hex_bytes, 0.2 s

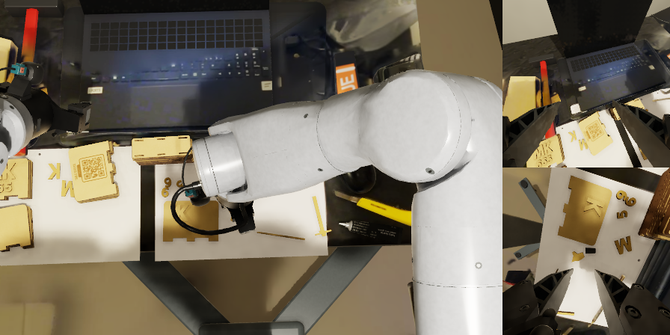R -23 1041 210, 0 100 0, -27 0 96, 31. L -291 908 337, 16 83 53, 96 -2 -27, 83. Camera 1092, 0 97 25, 100 0 0

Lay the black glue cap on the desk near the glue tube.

85883380A8058137D49C1800800800800800800000
